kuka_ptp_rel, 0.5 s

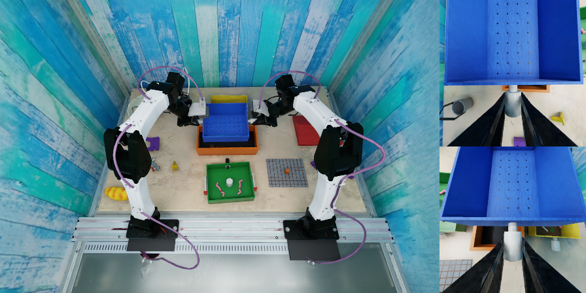R joints 12 115 99 -56 -38 -76, 415 -106 153, 10 66 -75, 99 2 15, 22. L joints -13 113 103 -65 24 75, 408 140 161, 13 -45 -88, -99 -2 -14, 22. Camera -108 22 852, 49 3 -87, 1 -100 -2

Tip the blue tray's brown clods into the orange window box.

R: PTP_REL {A1 0.00, A2 0.40, A3 -2.73, A4 2.75, A5 -0.10, A6 -0.10}
R: GRIP(0.0)
L: PTP_REL {A1 -0.05, A2 0.09, A3 -2.95, A4 2.68, A5 -0.23, A6 -0.06}
L: GRIP(0.0)
